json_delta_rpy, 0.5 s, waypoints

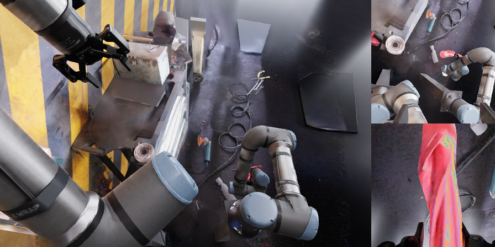R 388 -494 437, 53 -13 -84, 34 94 7, 45. L 241 163 1530, 11 -33 -94, 19 -92 34, 87. Camera -126 5 1850, 57 -2 -82, -6 -100 -2

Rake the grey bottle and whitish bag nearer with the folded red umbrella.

{"right": {"position": {"x": 3.0, "y": 1.3, "z": 46.7}, "rotation": {"roll": 0.3, "pitch": 1.6, "yaw": -6.6}, "grip": 0.07}, "left": {"position": {"x": 0.0, "y": -0.1, "z": 0.1}}}
